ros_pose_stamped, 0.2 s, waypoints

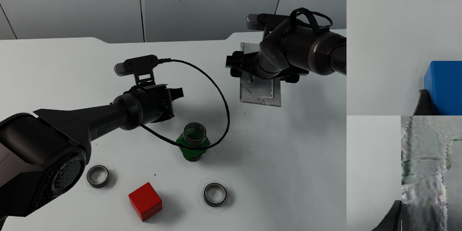R 491 -226 119, 49 -11 -87, -22 -98 1, 89. L 501 43 34, 63 14 -76, 20 -98 -1, 50. Camera 8 7 667, 57 -4 -82, -7 -100 0
right_pose: {position: {x: 0.4906, y: -0.2258, z: 0.1190}, orientation: {x: 0.960, y: -0.105, z: 0.257, w: 0.031}}
right_gripper: {position: 0.0894}
left_pose: {position: {x: 0.5010, y: 0.0434, z: 0.0336}, orientation: {x: -0.935, y: -0.093, z: -0.341, w: 0.040}}
left_gripper: {position: 0.0497}

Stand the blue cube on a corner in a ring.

right_gripper: {position: 0.0774}
left_pose: {position: {x: 0.4917, y: 0.0451, z: 0.0642}, orientation: {x: -0.939, y: -0.095, z: -0.329, w: 0.033}}
left_gripper: {position: 0.0379}
